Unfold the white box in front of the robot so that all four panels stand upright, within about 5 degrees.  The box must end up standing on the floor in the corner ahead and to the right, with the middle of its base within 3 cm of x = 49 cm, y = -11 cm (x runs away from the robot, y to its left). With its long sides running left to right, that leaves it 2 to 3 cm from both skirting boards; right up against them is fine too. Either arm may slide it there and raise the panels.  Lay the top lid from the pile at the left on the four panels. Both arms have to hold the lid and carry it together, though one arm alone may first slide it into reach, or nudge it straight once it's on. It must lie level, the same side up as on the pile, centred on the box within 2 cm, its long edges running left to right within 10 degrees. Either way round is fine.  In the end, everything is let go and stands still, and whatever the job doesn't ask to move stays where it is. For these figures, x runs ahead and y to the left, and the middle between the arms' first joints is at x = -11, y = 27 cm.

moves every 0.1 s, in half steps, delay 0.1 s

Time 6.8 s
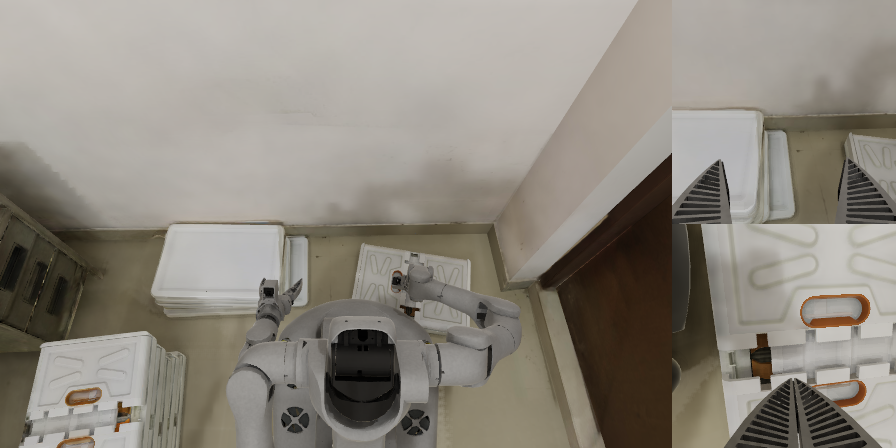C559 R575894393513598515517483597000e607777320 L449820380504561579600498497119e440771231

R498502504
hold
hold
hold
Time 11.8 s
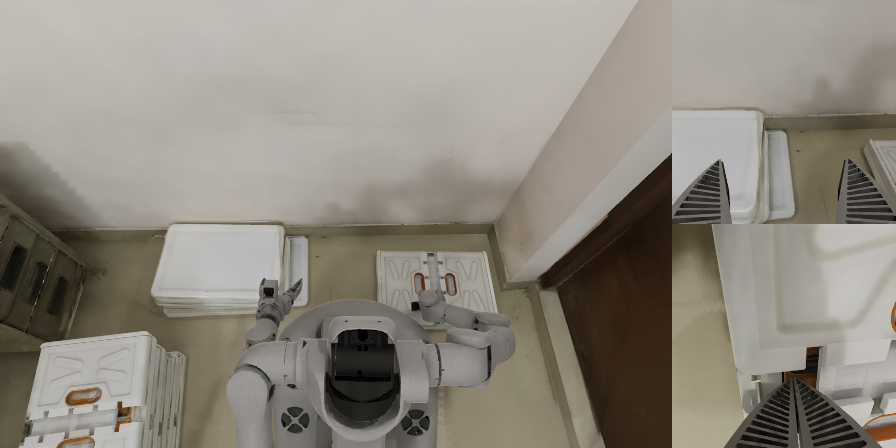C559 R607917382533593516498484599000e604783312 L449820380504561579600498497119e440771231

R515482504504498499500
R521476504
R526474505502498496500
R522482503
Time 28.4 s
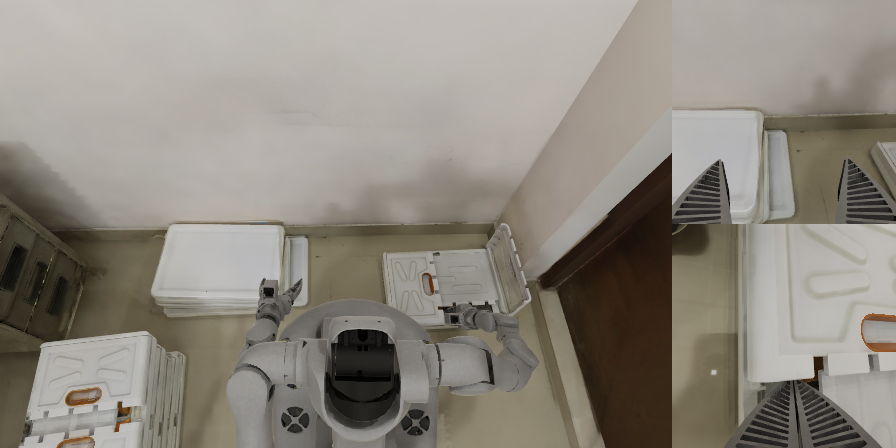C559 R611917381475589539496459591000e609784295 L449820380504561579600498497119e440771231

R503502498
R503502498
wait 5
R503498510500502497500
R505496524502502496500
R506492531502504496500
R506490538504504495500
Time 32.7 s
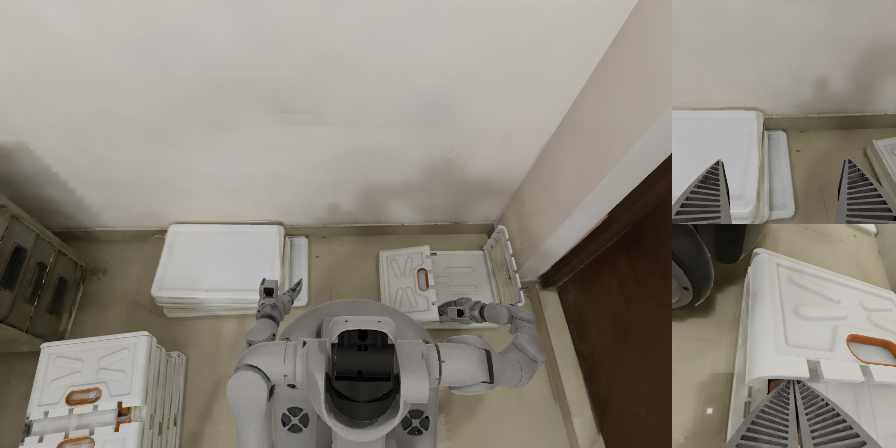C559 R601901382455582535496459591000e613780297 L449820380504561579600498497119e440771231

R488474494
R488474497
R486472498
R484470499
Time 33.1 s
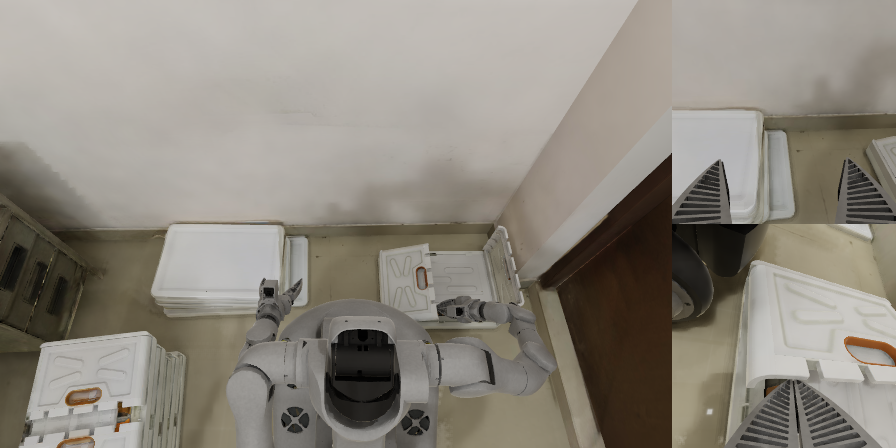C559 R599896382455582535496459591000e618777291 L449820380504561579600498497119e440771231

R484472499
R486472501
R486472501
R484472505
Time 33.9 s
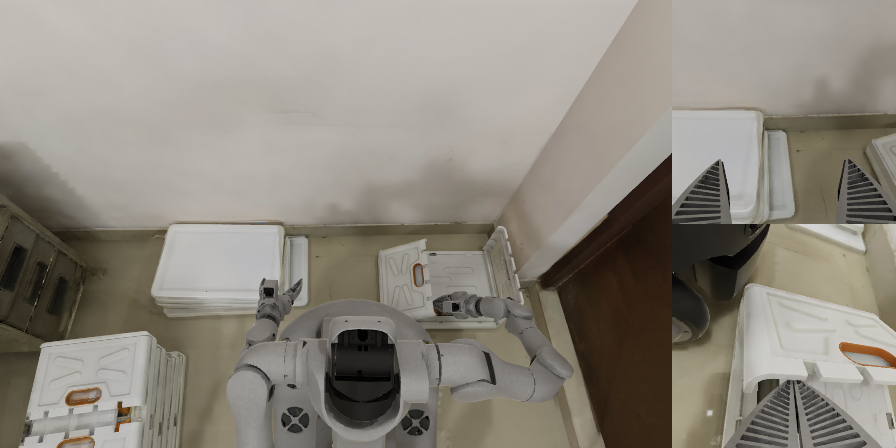C559 R592886383455582535496459591000e624770284 L449820380504561579600498497119e440771231

R482472509
R482472509
R488480507
R486482508
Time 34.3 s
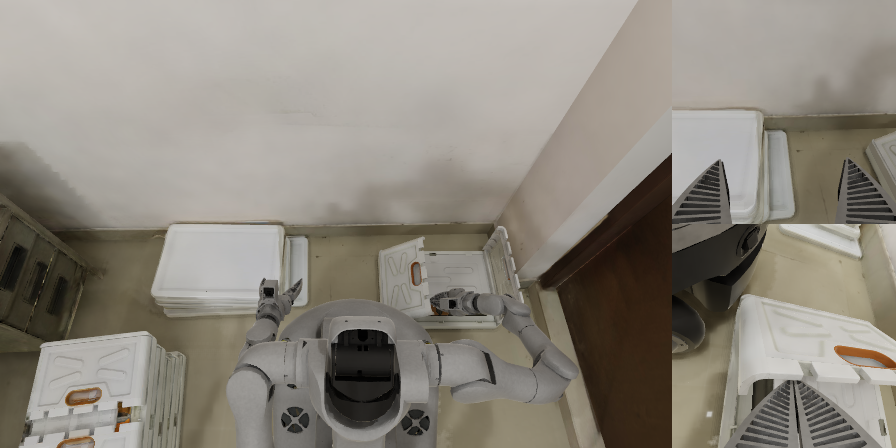C559 R589882384455582535496459591000e626768283 L449820380504561579600498497119e440771231

R481478512
R478474514
R478474514
R477474512
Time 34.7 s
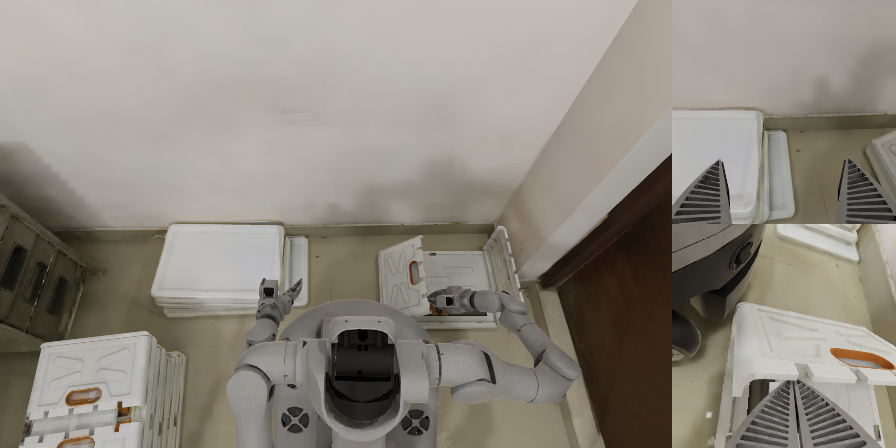C559 R586879385455582535496459591000e627766283 L449820380504561579600498497119e440771231

R477474512
R477476512e495506496
R487482510e492510496
R482488503
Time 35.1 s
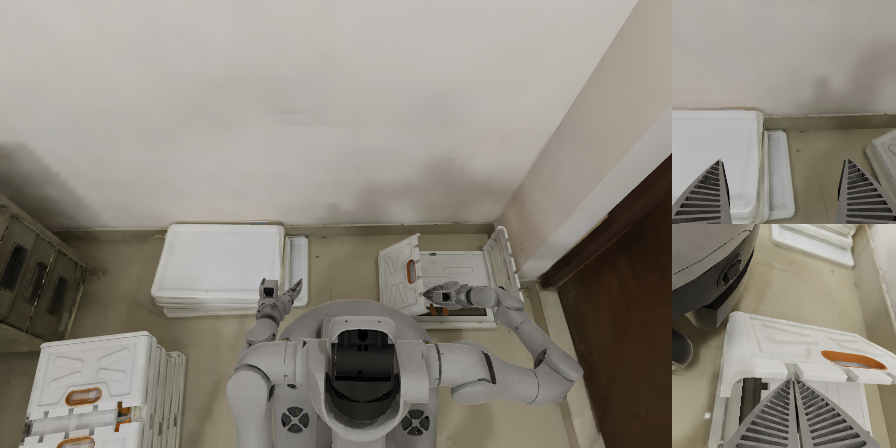C559 R582874388455582535497459591000e627766283 L449820380504561579600498497119e440771231

R476484505
R474480512
R474478512
R474476515
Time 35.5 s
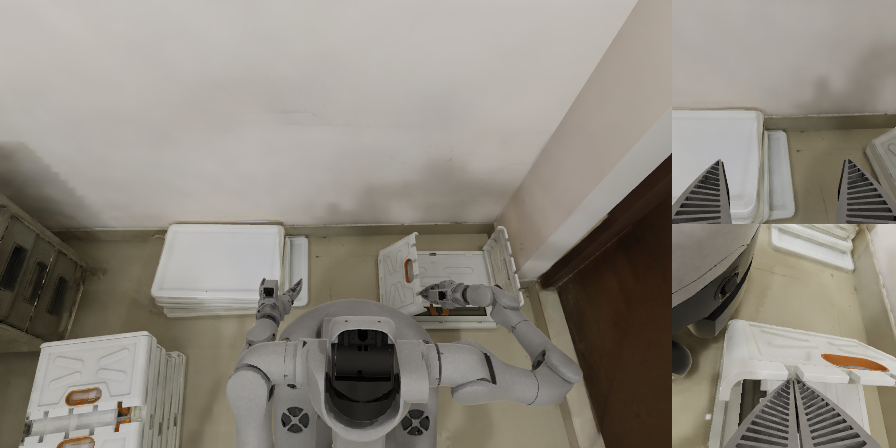C559 R578872388455582534496460591000e627767282 L449820380504561579600498497119e440771231

R473474518
R474474519
R482480516
R482480516
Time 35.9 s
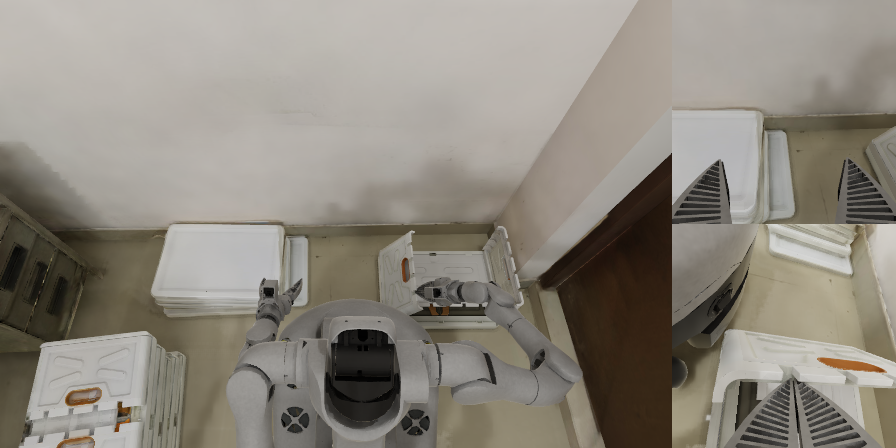C559 R574870389455582534496460592000e626767283 L449820380504561579600498497119e440771231

R475480516e490514503
R470478517e490516503
R469480516
R471480514
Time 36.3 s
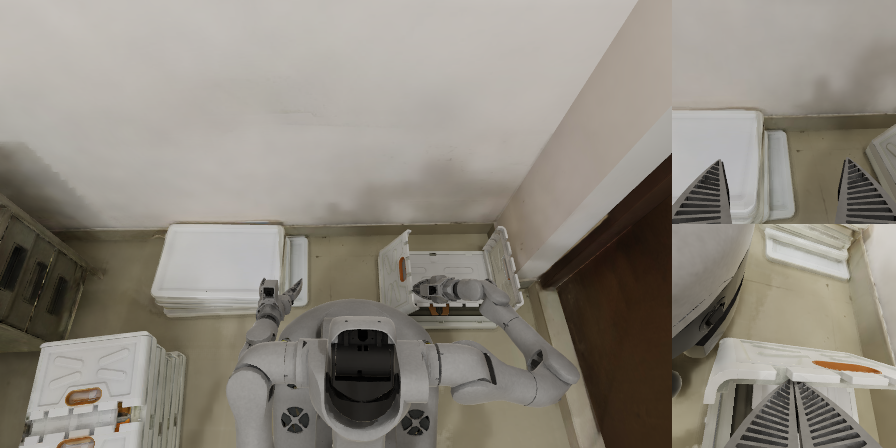C559 R570868391455582534497460591000e625769283 L449820380504561579600498497119e440771231

R471480514
R468484511
R467486510
R468486507
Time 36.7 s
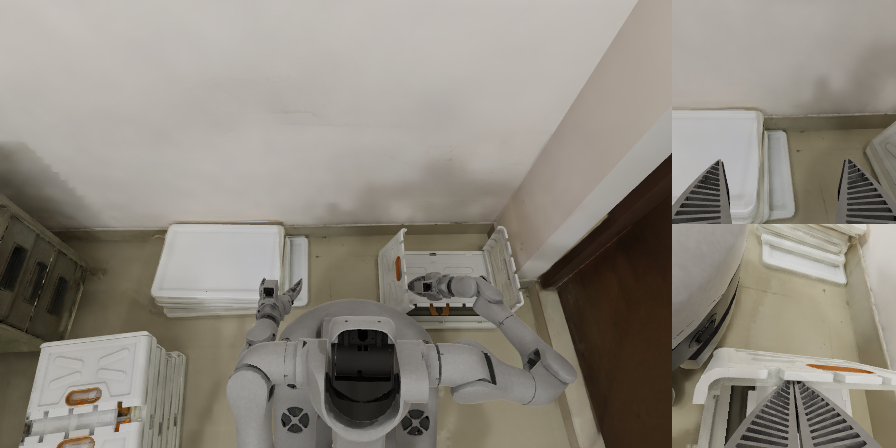C559 R565865393455582535497460591000e624770284 L449820380504561579600498497119e440771231

R466488505
R466490505
R466488505
R466488505
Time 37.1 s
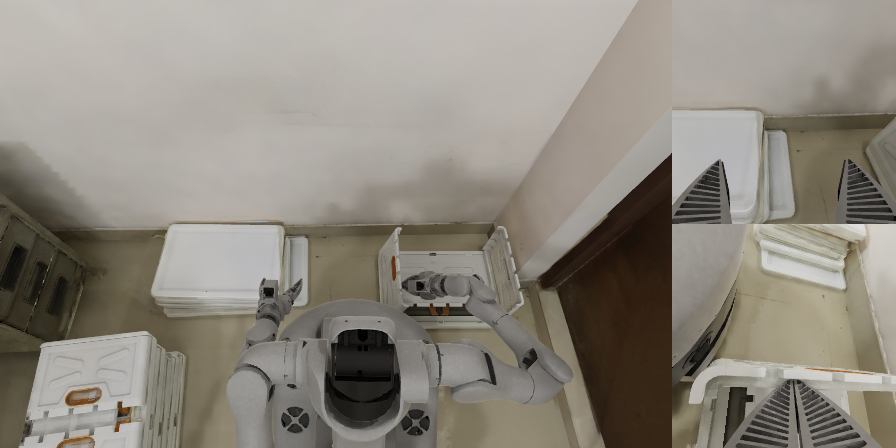C559 R559864393455582535497459591000e623772285 L449820380504561579600498497119e440771231

R468490504
R468492504
R470492503
R472494503
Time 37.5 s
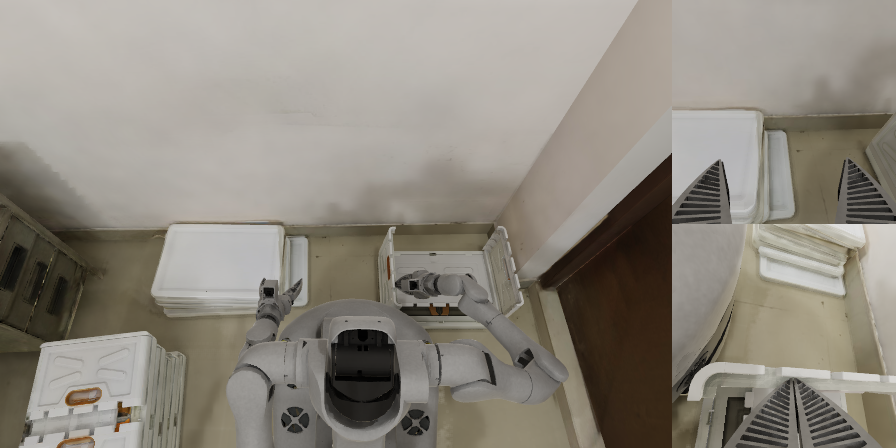C559 R553863393454582535497459591000e621774285 L449820380504561579600498497119e440771231

R475494504
R477494502
R478494501
R482494499
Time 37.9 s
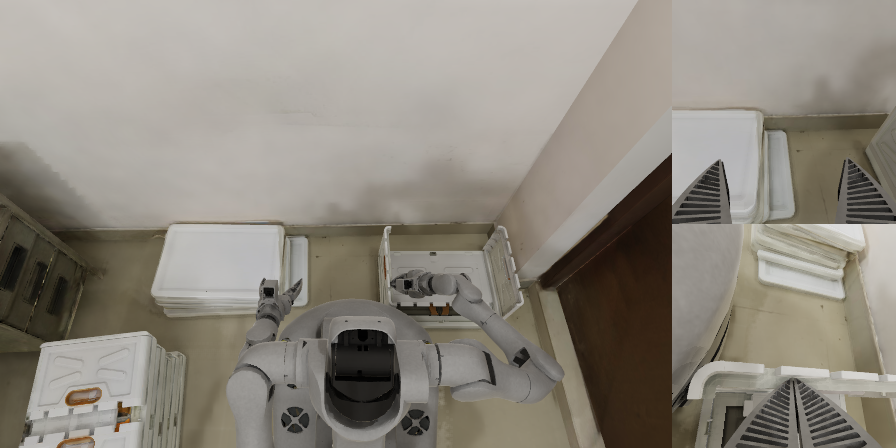C559 R548862394455582535497459591000e619776286 L449820380504561579600498497119e440771231

R494494499
R504496499
R510496500
R511496502
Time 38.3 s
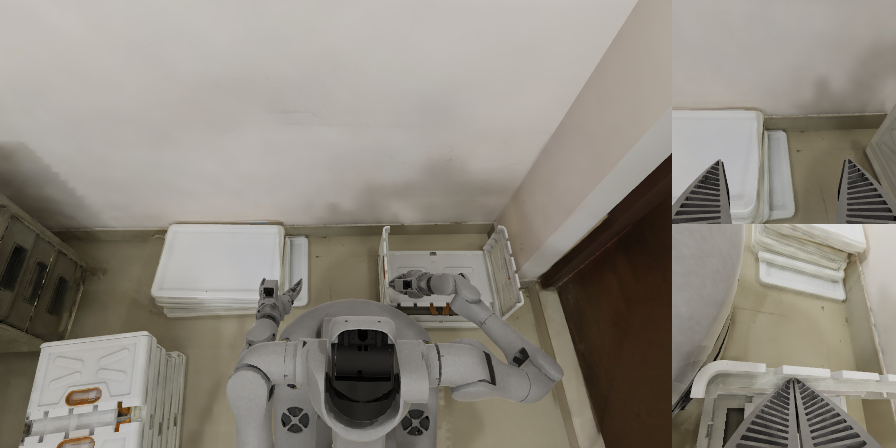C559 R549862393455582535496459591000e619775286 L449820380504561579600498497119e440771231

R510496503
R510494503
R508494504
R507494502
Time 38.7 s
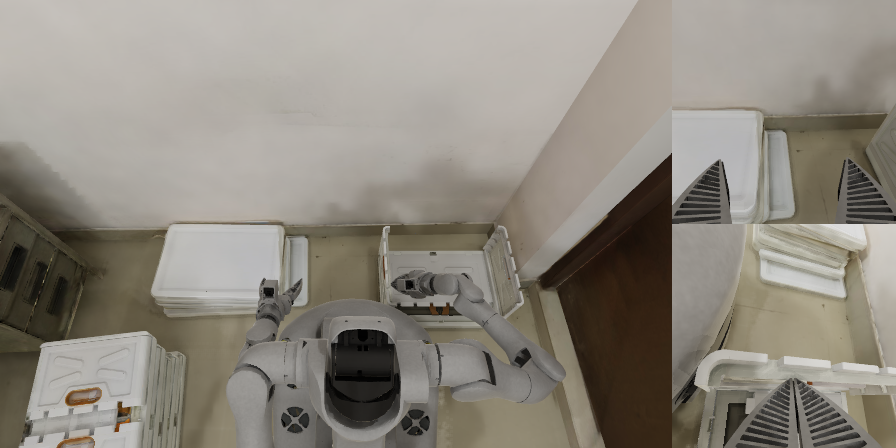C559 R551862393455582534496460591000e620775286 L449820380504561579600498497119e440771231

R508494504
R508494504
R508494504
R506494505
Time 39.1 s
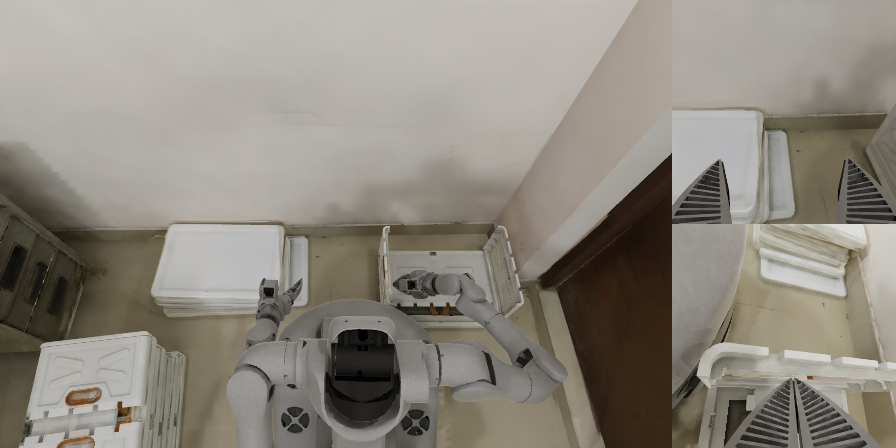C559 R552862393455582534496460591000e621774286 L449820380504561579600498497119e440771231

R506494505
R506494505
R508494504
R508494504
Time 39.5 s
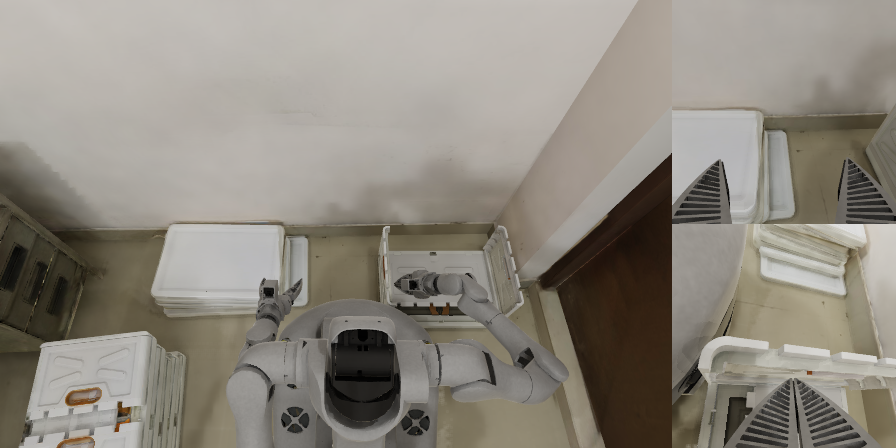C559 R554862393455582534496460591000e621773285 L449820380504561579600498497119e440771231

R505494504
R501494504
R498494504
R498494504
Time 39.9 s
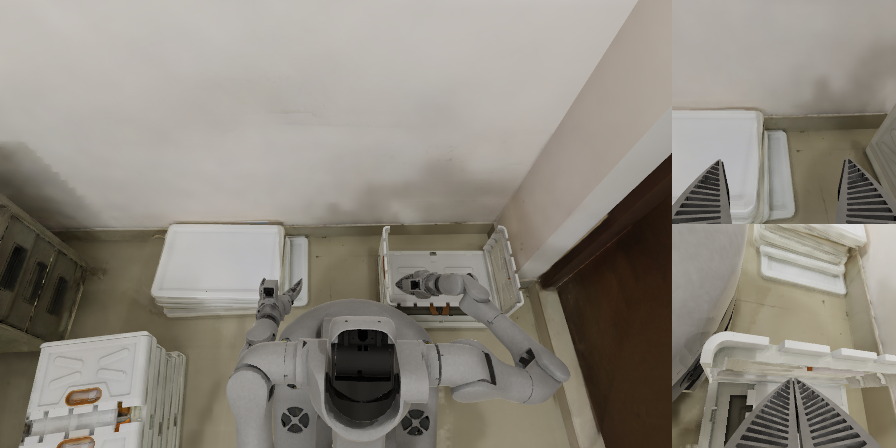C559 R554862393455582535496460591000e622773285 L449820380504561579600498497119e440771231

R498494504
R498494504
R499494506
R498494504
R500496503
R500496503
R500496503
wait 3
R506504505e499502498
R526522518504508499500e496504495
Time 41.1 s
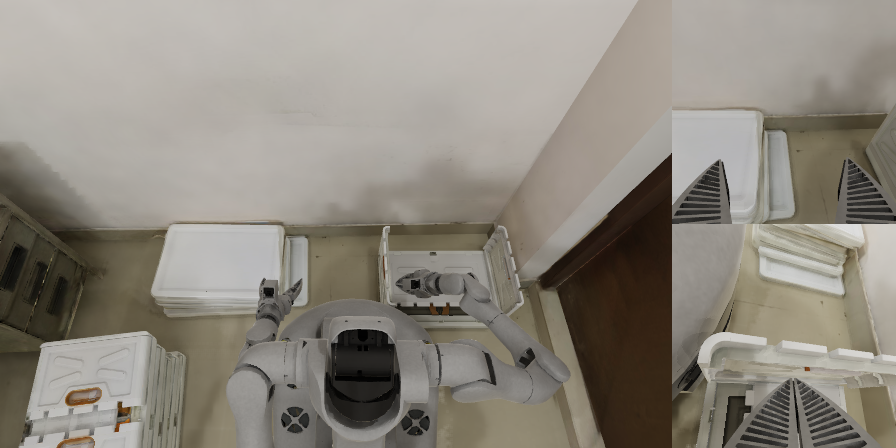C559 R555862394454582535496459591000e622773285 L449820380504561579600498497119e440771231

R555544534509518496500e492508486
R582570533513524490500e489512478
R609590525515528486500e484516472
R632600516515530484500e480518467
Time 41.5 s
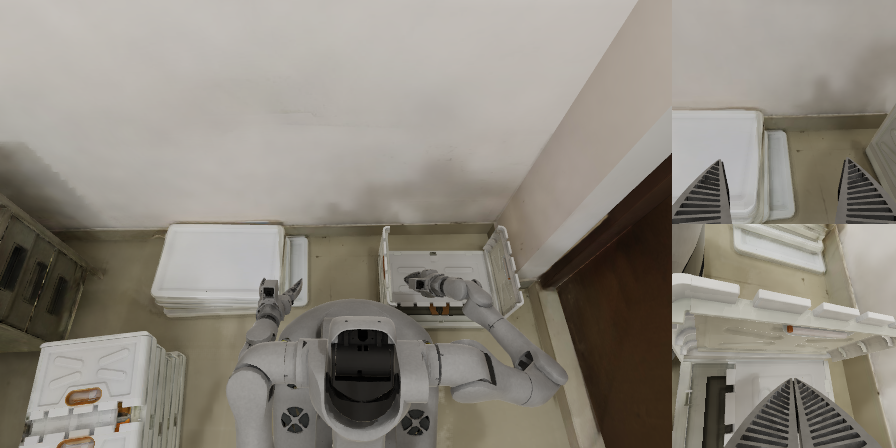C559 R571872403465579550508449586000e620775282 L449820380504561579600498497119e440771231

R646604498516530481500e478518464
R650600477518528477500e477516462
R646594455516522475500e476514461
R639584438515518474500e476514461
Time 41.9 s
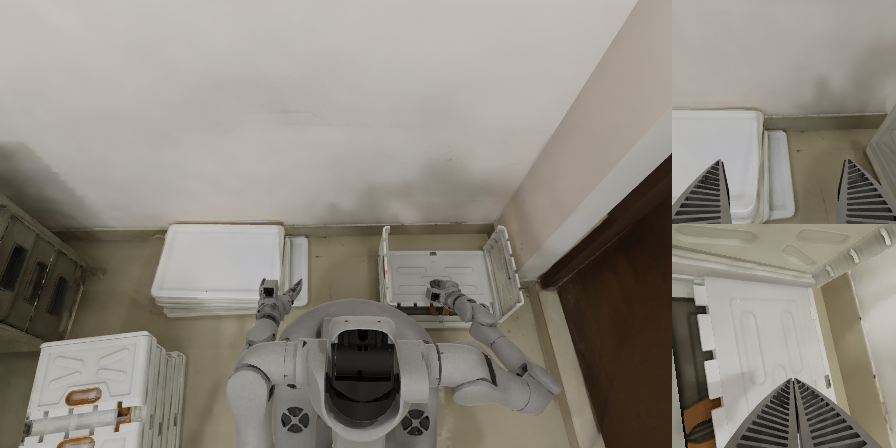C559 R598887403486575565515437576000e616778276 L449820380504561579600498497119e440771231

R620570427514514475500e477512462
R599558423510510477500e480510467
R579544428507506480500e482506473
R557532442505504484500e486506478
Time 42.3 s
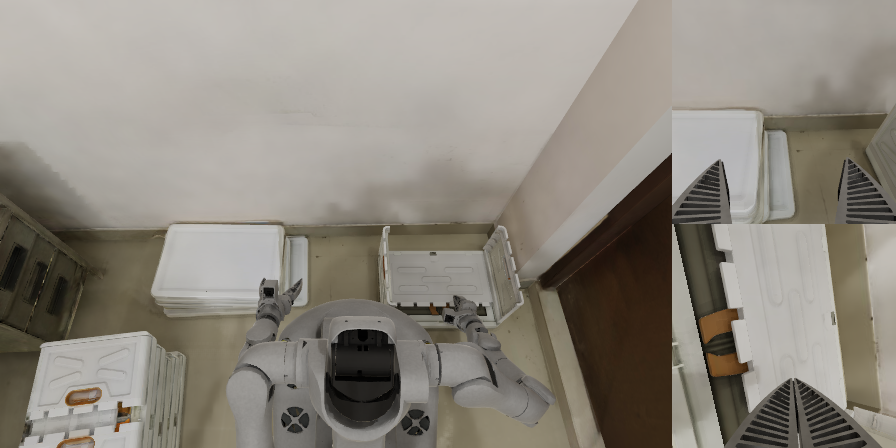C559 R623899390506567574509426567000e612780269 L449820380504561579600498497119e440771231

R532522459503502490500e490504487
R510514477e495502494
R499508488
R497506492
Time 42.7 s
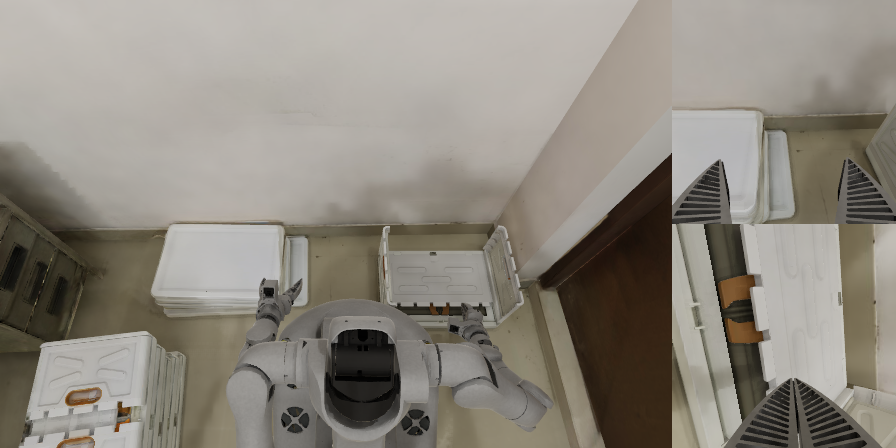C559 R628901386510566575507424565000e610780267 L449820380504561579600498497119e440771231

R497506492
R497506492
R495506494
R495506494
R498504494
R499504496
R499504496
R498504497
R498504497
R498504497
R500502497
R500502497
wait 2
R501512502500500500516
R501522504500500500516
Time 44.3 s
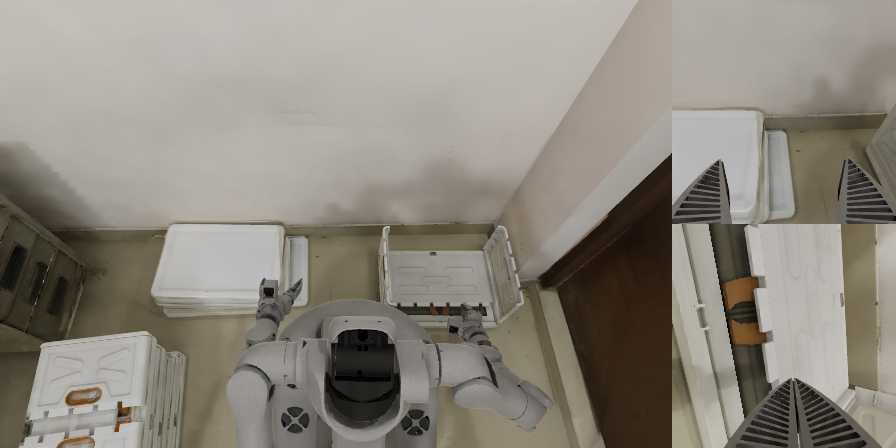C559 R628903384510566574507425566003e610781268 L449820380504561579600498497119e440771231

R495520514500500500529
R494518519501500502519
R496522518501500502526
R496522518501500502518
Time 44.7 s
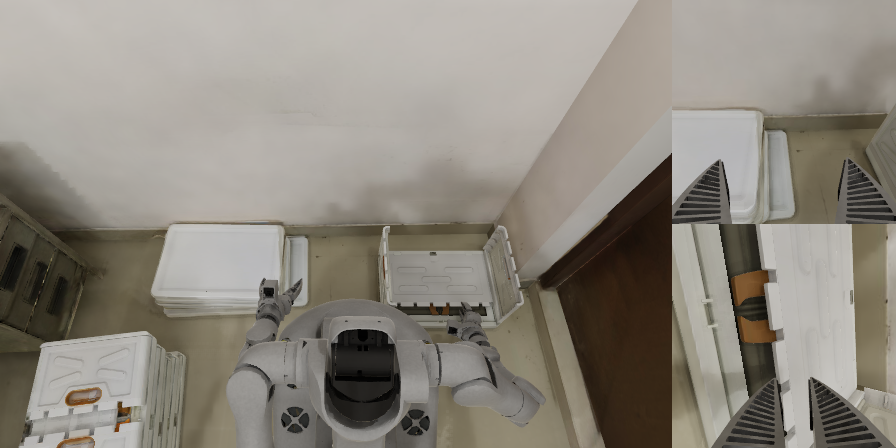C559 R628908386510567574507425566039e606784272 L449820380504561579600498497119e440771231

R494522519501500502512
R494522522501500502505
R494516519
R495510524
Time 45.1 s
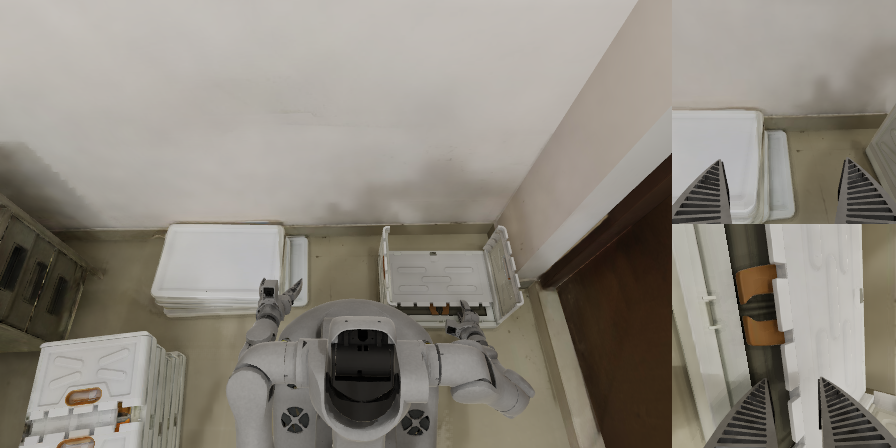C559 R628912387510567574507426566049e603787276 L449820380504561579600498497119e440771231

R495512526
R494506535
R493498538
R493496538
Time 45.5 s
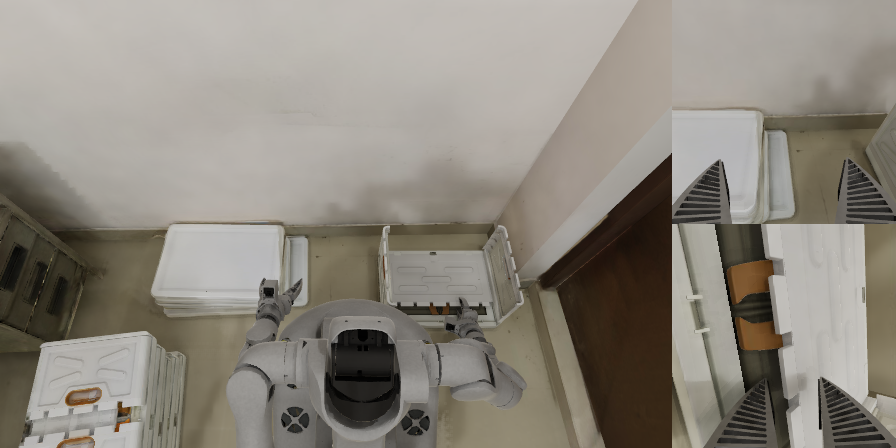C559 R628914392510566574507425566049e600790282 L449820380504561579600498497119e440771231

R495500534
R495492526
R494482519
R501474514
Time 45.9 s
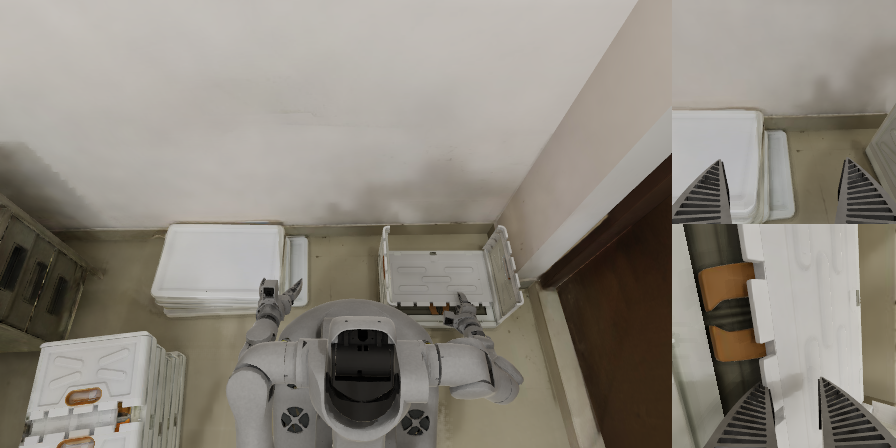C559 R627913397509566574507425566049e599790285 L449820380504561579600498497119e440771231

R507472510
R508478507
R508478507
R507472510
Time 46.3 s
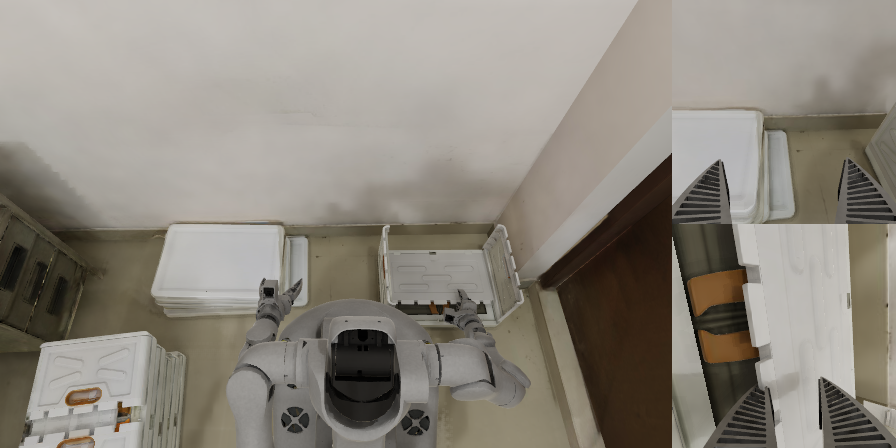C559 R627909398509567574507425566050e603788282 L449820380504561579600498497119e440771231

R506470511
R506470511
R506468511
R506466511
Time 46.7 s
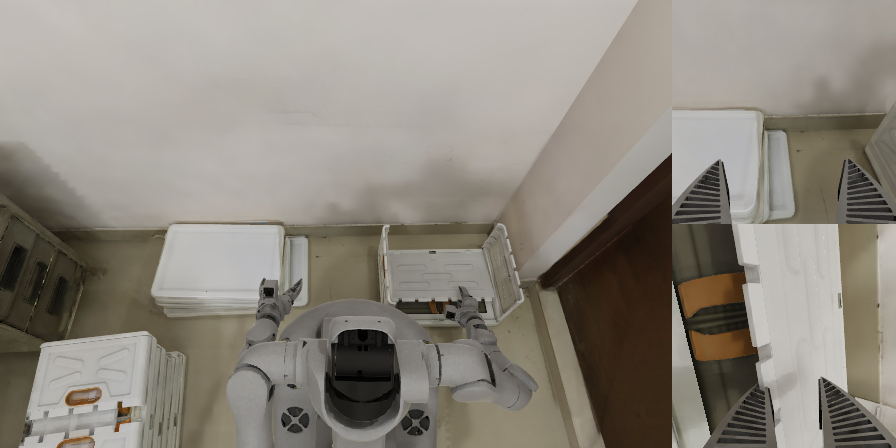C559 R627903400509567574507425566050e607785279 L449820380504561579600498497119e440771231

R504470509
R504470509
R506468511
R504468512
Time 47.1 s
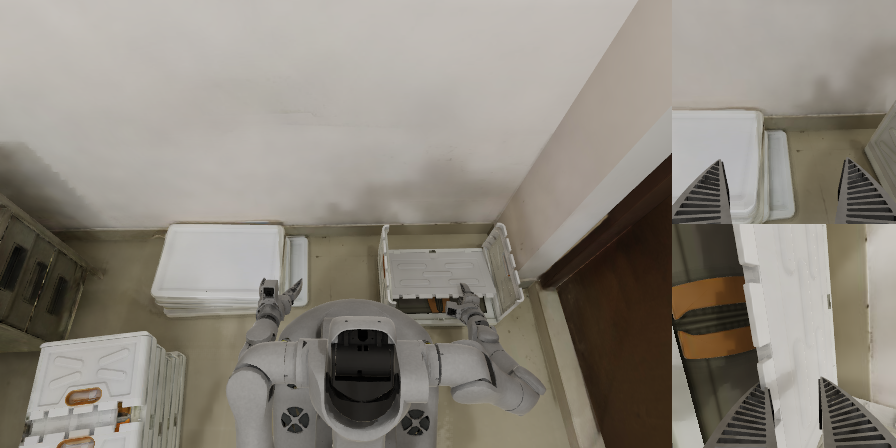C559 R627898402509567574507425566050e610783277 L449820380504561579600498497119e440771231

R504468512
R504472512
R505472514
R505470516
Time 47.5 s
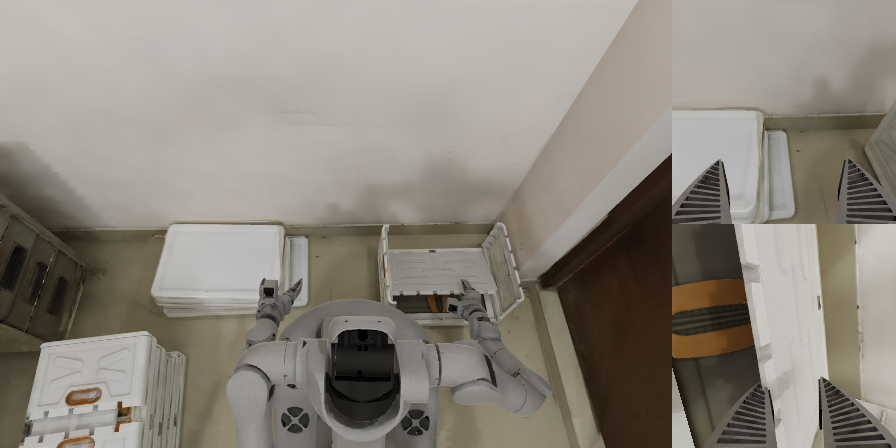C559 R627893403509567574507425566050e612781275 L449820380504561579600498497119e440771231

R503468518
R503470518
R503470518
R504474515
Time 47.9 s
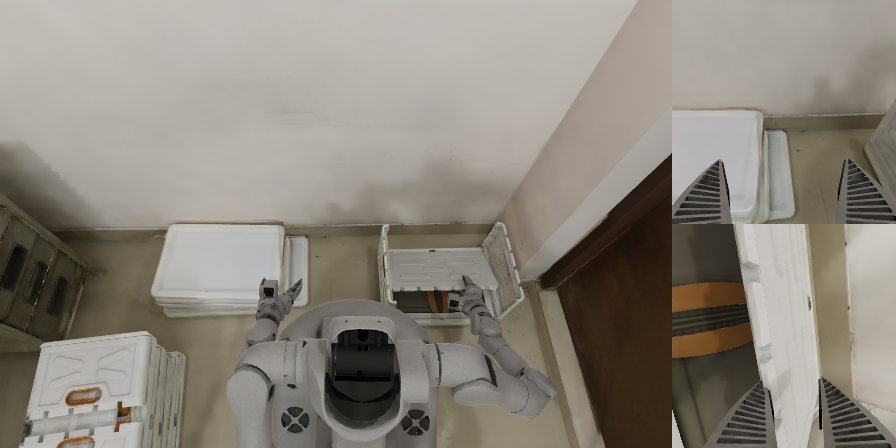C559 R627888406509567574507425566050e614779275 L449820380504561579600498497119e440771231

R503474518
R504474519
R504472522
R504472525
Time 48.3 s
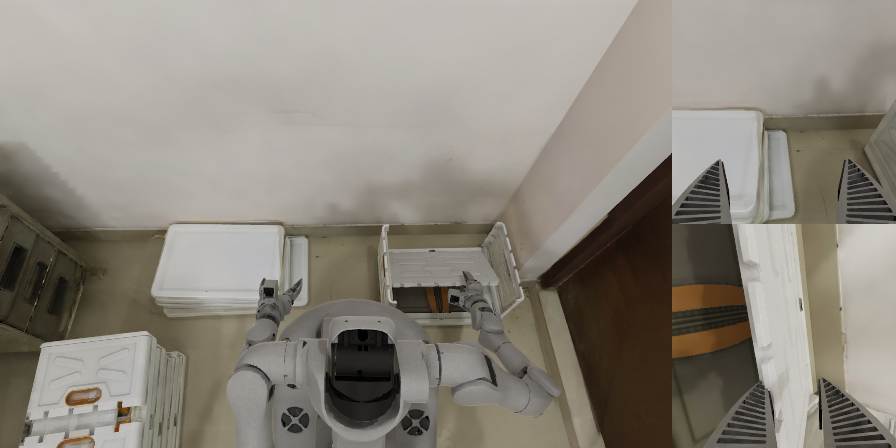C559 R627883409509567574507426566050e616778276 L449820380504561579600498497119e440771231

R502470526
R503466530
R504472525
R504474525
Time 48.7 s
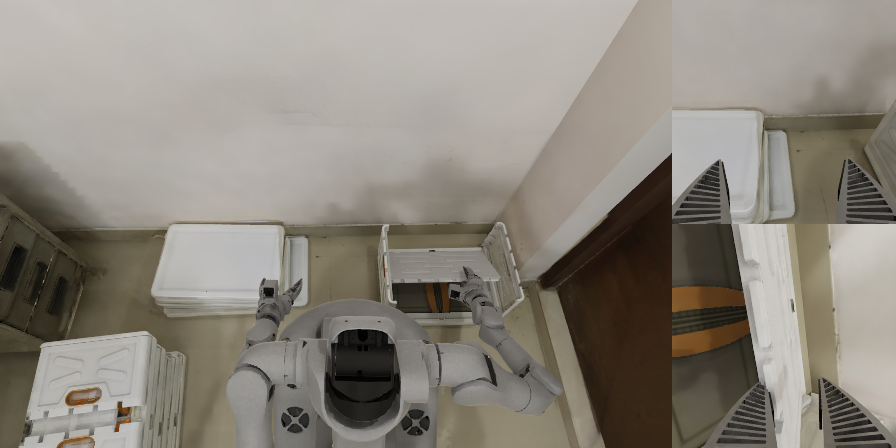C559 R627880412509567574507426567050e617777277 L449820380504561579600498497119e440771231

R503474528
R502470533
R504468535
R502468533
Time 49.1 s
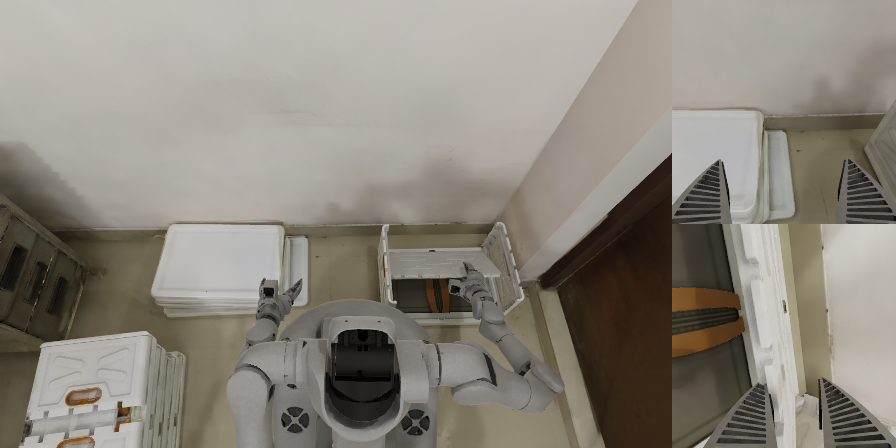C559 R627876416509567574507426567050e618776279 L449820380504561579600498497119e440771231

R504468532
R503474528
R503474528
R503474530
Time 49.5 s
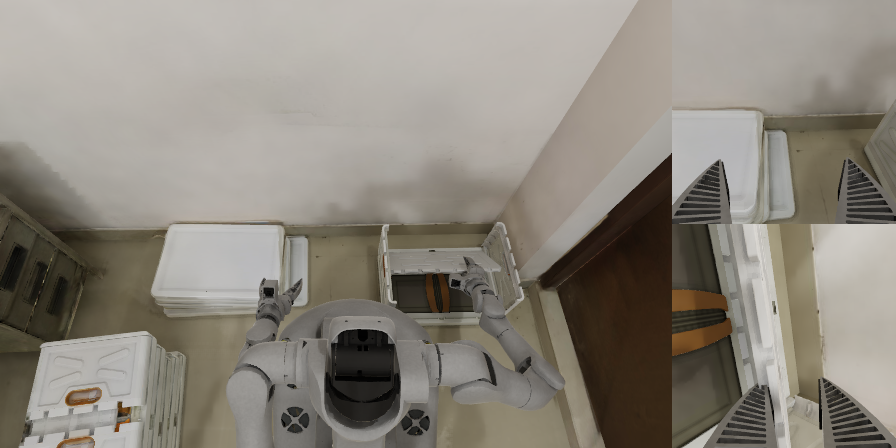C559 R627873420509567574507426567050e619776281 L449820380504561579600498497119e440771231

R502472533
R502472533
R501472532
R500474530
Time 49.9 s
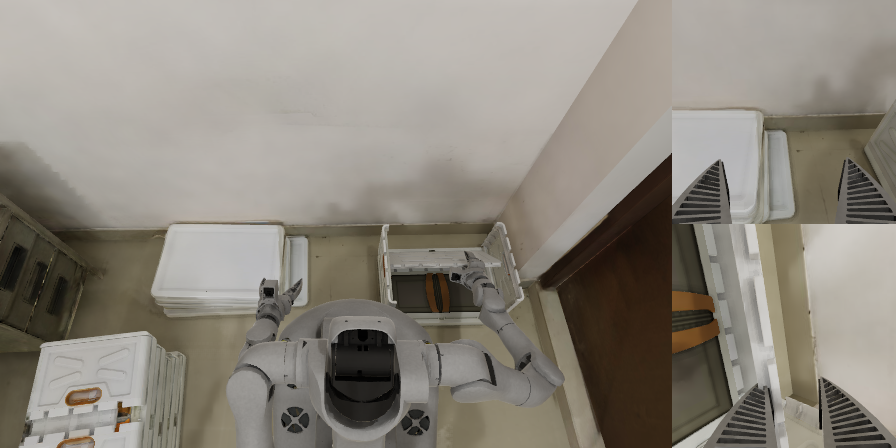C559 R627868425510567574507425566050e619776284 L449820380504561579600498497119e440771231

R501478524
R499482526
R499484528
R500482530
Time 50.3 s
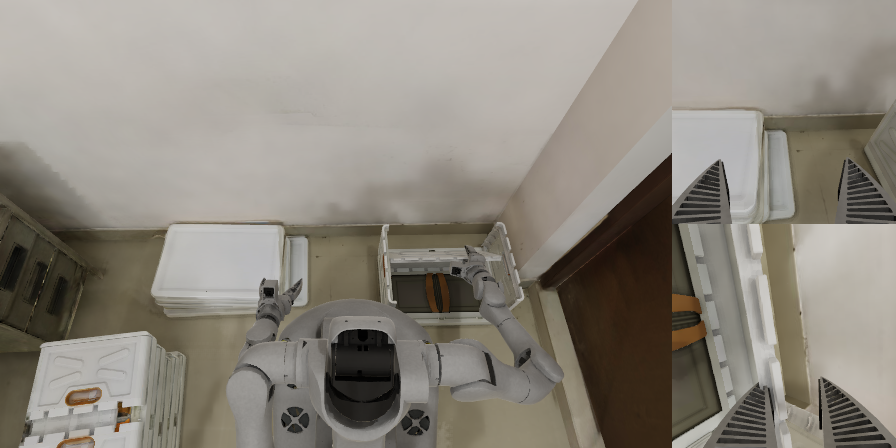C559 R627865430510566574507425566050e619776287 L449820380504561579600498497119e440771231

R498482531
R498484531
R498484531
R499486526
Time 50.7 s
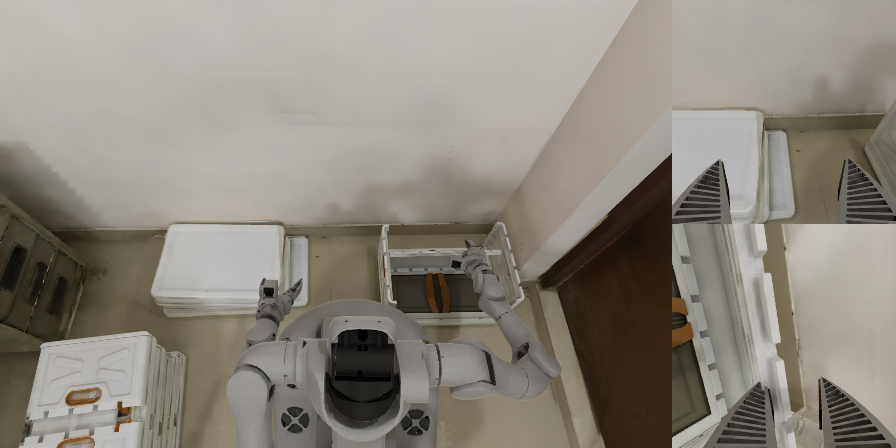C559 R628862435510567574507425566050e618777291 L449820380504561579600498497119e440771231

R498486527
R496488531
R495486534
R495486534
